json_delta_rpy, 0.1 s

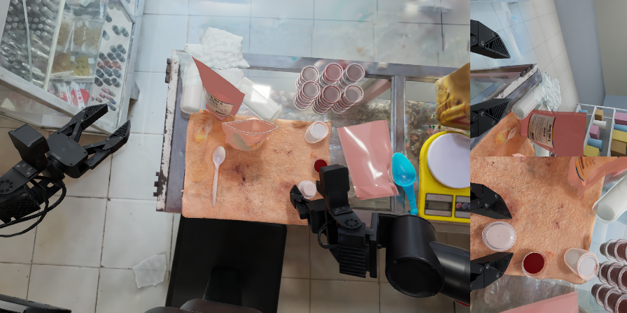R 274 -163 27, 40 15 -90, 34 -94 0, 52. L 359 310 127, 80 -38 -47, -43 -90 0, 62. Camera 228 15 773, 13 2 -99, 16 -99 0

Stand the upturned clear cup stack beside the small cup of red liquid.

{"right": {"position": {"x": -0.7, "y": 0.7, "z": 0.3}, "grip": 0.54}}
